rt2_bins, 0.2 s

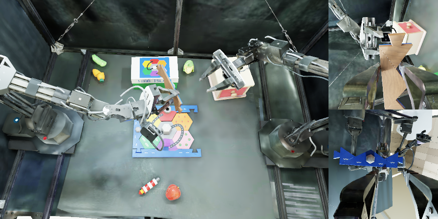R 118 -107 255, -53 81 -24, -82 -57 -12, 38. L 56 -1 270, 41 -86 -30, -13 27 -96, 29. Camera -271 19 890, 41 1 -91, 5 -100 1

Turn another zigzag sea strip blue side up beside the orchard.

0 131 133 128 132 136 123 96 128 128 128 128 128 128 255
